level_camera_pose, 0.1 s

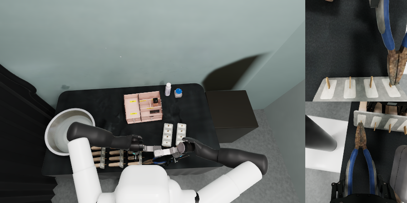R 69 1143 181, -46 88 -9, -18 1 98, 65. L -116 1185 216, -8 100 0, 4 0 -100, 62. Camera 1227, 0 88 47, 100 0 0
R517786295454588491482501598065 L471796304492600500504500400062

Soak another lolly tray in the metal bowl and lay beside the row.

R517786295454588491482501598062 L471796304492600500504500400021
